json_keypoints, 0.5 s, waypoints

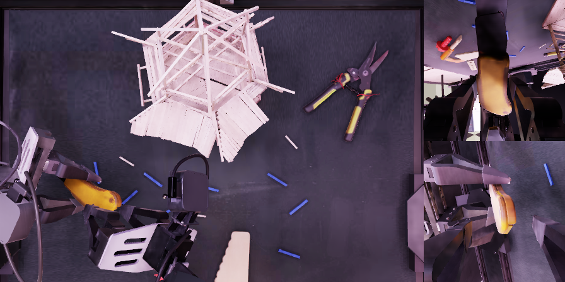R 59 146 199, 40 71 -57, -15 -56 -81, 53. L 81 188 162, -24 -74 -63, 90 -41 14, 37. Camera 146 -8 698, 2 1 -100, -1 -100 -1
{"right": {"points": [10.5, 60.0, 267.5, 64.4, 166.3, 228.3, 53.1, 125.0, 169.0]}, "left": {"points": [110.2, 276.8, 237.1, 106.4, 176.4, 165.7, 55.4, 199.7, 158.1]}}

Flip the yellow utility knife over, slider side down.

{"right": {"points": [27.6, -29.6, 324.7, 58.8, 77.9, 266.8, 73.9, 19.8, 218.4]}, "left": {"points": [125.9, 295.2, 248.6, 120.0, 209.1, 164.6, 100.9, 214.6, 162.6]}}
